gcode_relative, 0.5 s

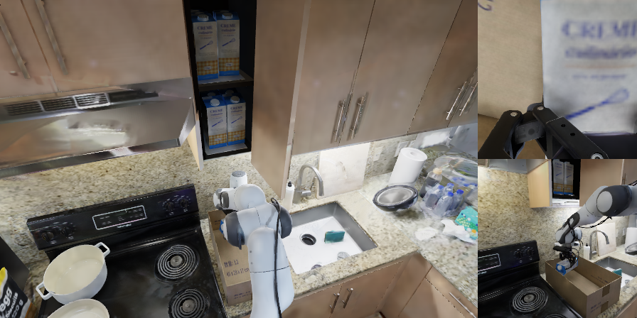R 728 -13 76, -1 2 -100, 92 39 -1, 68. Camera -253 157 1198, 81 -15 -57, -18 -98 -1

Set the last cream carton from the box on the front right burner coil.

G91 G1 X-105.1 Y-8.4 Z32.7 A-2.1 B17.4 C5.7 S29.6
